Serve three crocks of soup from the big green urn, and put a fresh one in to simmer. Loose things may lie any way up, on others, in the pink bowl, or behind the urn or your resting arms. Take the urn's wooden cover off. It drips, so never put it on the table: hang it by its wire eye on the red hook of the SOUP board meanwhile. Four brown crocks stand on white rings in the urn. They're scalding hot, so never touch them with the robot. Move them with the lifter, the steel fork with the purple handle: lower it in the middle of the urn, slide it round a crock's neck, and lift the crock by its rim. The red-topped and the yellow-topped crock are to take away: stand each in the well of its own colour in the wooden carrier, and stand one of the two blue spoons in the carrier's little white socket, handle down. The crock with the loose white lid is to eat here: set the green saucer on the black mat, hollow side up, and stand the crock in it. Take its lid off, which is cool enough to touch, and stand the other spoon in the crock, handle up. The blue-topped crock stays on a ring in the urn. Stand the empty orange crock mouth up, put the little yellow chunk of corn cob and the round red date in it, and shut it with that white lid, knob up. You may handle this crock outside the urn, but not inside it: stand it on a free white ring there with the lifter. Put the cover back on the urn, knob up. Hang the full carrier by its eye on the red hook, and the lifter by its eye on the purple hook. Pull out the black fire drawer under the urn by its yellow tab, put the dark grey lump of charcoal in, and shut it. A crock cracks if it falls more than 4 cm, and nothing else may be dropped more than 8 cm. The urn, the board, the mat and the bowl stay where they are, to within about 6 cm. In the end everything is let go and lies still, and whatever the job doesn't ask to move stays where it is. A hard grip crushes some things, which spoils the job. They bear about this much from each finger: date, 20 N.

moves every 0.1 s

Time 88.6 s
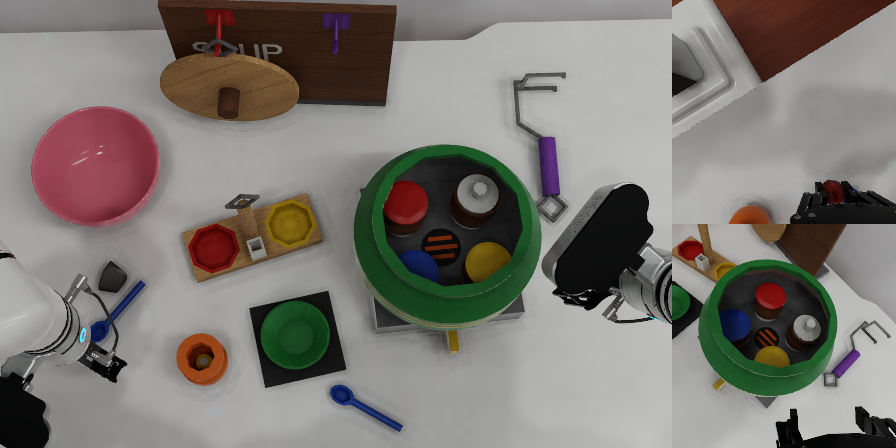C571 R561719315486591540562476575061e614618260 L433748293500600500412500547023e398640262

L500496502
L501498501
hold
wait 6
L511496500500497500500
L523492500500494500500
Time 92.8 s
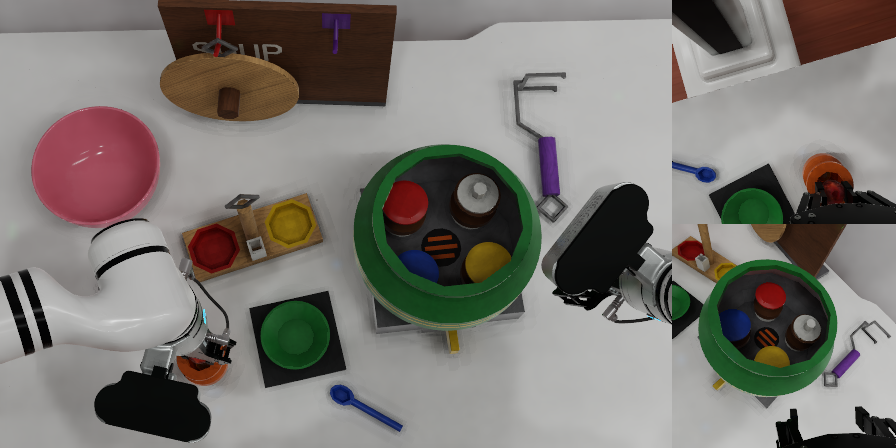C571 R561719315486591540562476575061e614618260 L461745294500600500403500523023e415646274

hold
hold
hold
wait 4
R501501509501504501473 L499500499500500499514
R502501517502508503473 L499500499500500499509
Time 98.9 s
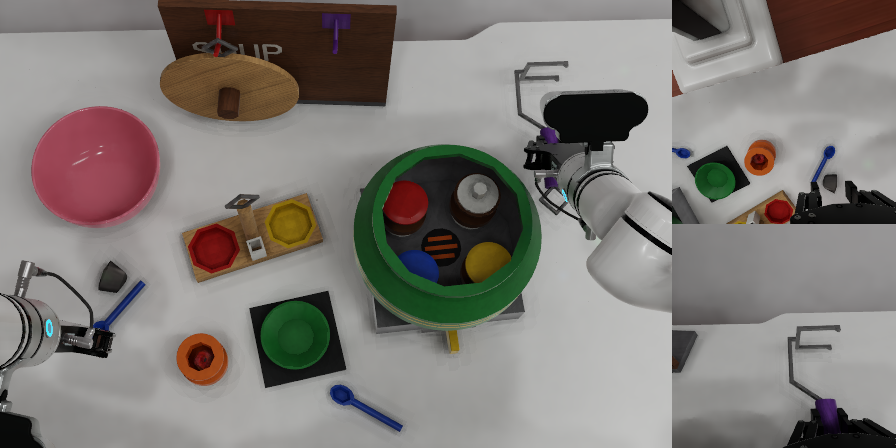C571 R564748359498579562600500503020e589658268 L436720295505598518403501523032e388625254

R504484500
R503493499
R502498500
hold
hold
R500495497498503503490
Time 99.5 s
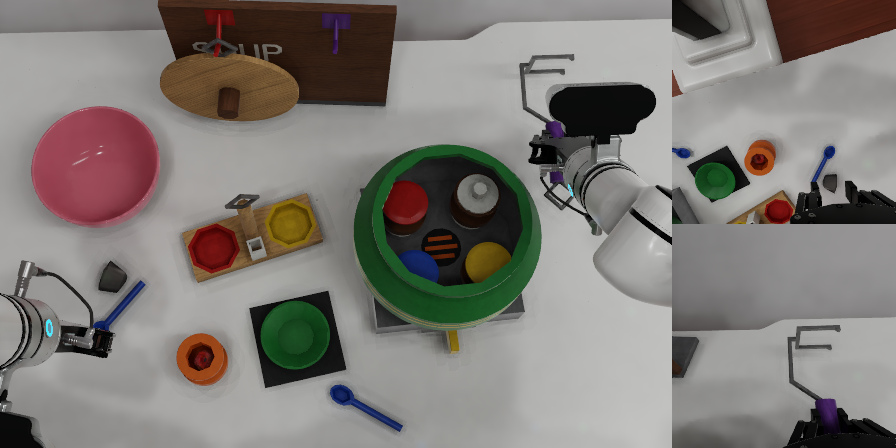C571 R564745359499579561600500502020e592656268 L436720295505598518403501523032e388625254

R500491494496506506490
R500485492493509509490
R500482489492510511490
R499480488492511512490
R500483485491511512490
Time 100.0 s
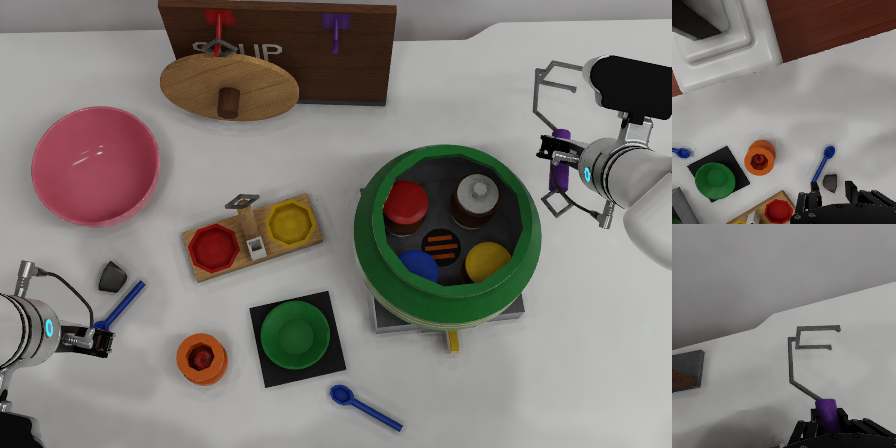C571 R564738353493586550597518483020e597649269 L436720295505598518403501523032e388625254

R500484484490511512490
R500485483490511512490
R499486482491511512490
R498488480491511513490
R500491478490511513490
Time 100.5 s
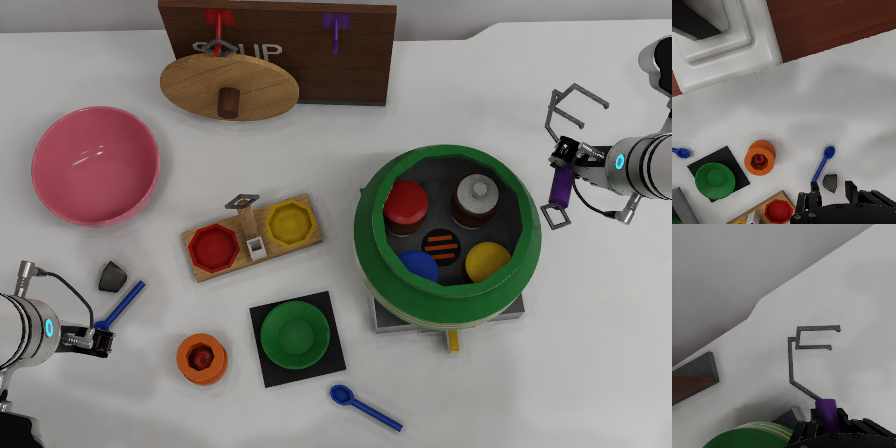C571 R562731343481591536585534460020e602644267 L436720295505598518403501523032e388625254

R500491478490511512490
R500492478490512512490
R499493478491511512490
R499495477491511512490
R499495476490511512490
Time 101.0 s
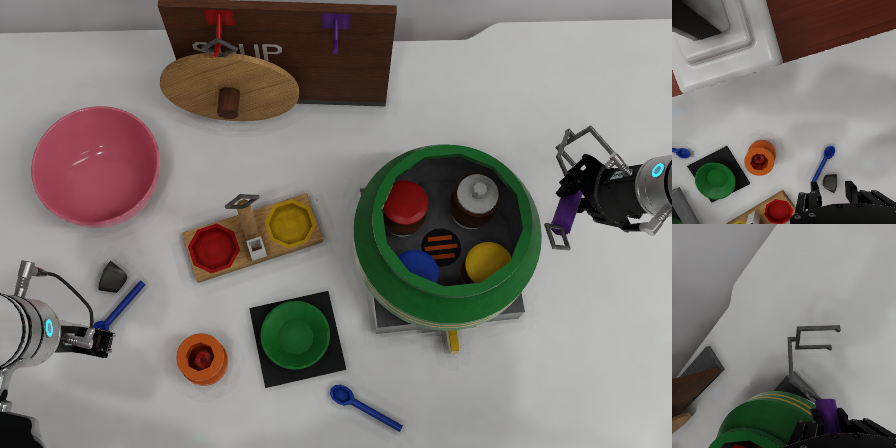C571 R562727332467591525567541438020e607643262 L436720295505598518403501523032e388625254

R499495476490511513490
R499496476490512513490
R499498475490512512490
R499498476490511512490
R499499476490511513490
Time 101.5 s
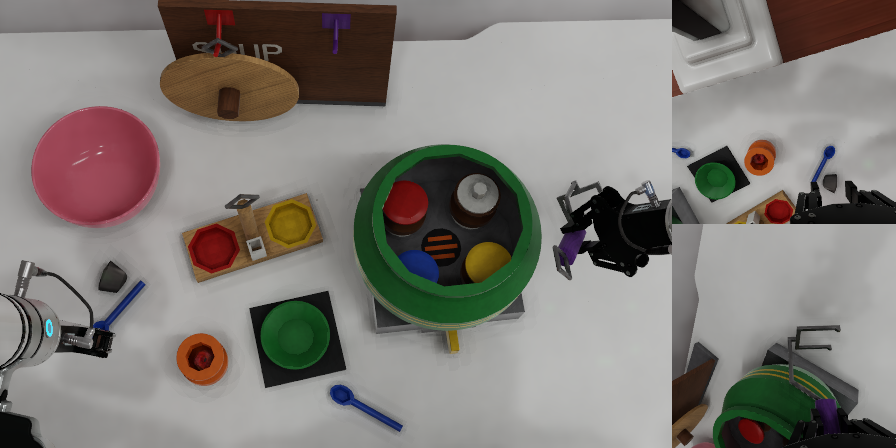C571 R561725320451586517542540419020e610644255 L436720295505598518403501523032e388625254

R499499476490512513490
R498500475490512513490
R497500476490511513490
R497501476490511513490
R497502476490512513490
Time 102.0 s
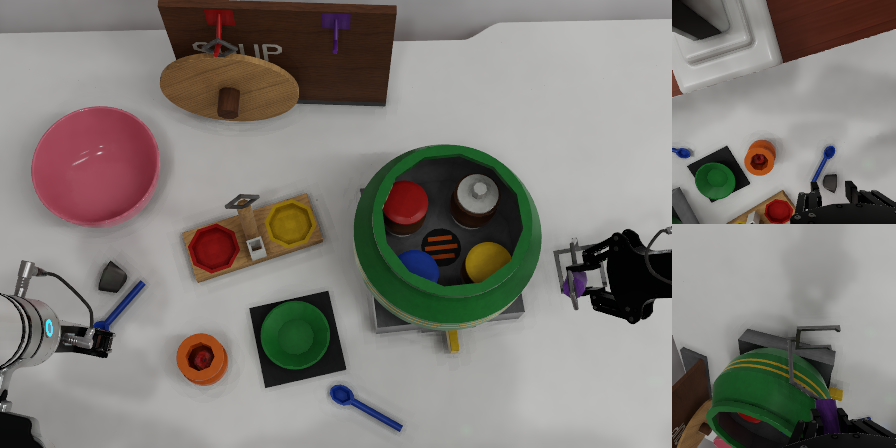C571 R560725308436575514516531406020e612648246 L436720295505598518403501523032e388625254

R497503475490512513490
R497503476490511513490
R497504477490511513490
R496505477490512513490
R496506477490512513490
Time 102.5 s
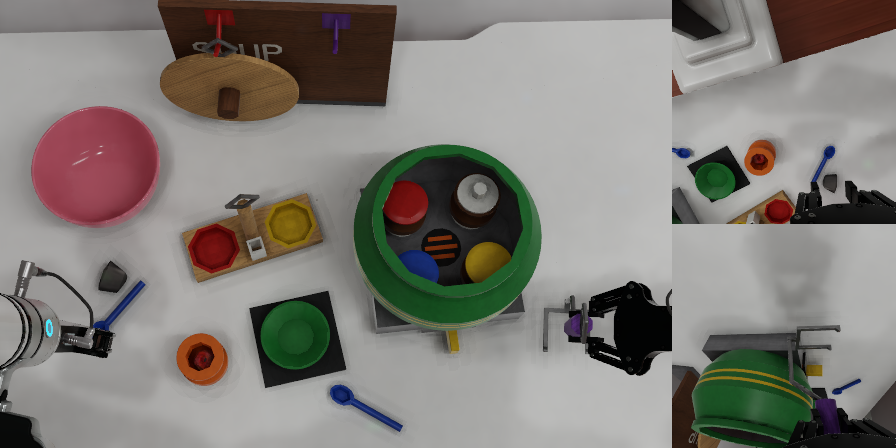C571 R559727296423562516490514401020e611653237 L436720295505598518403501523032e388625254

R497508478490511513490
R497511484493508510490
R497512489495506507490
R497510493496504505490
R498509495498502503490
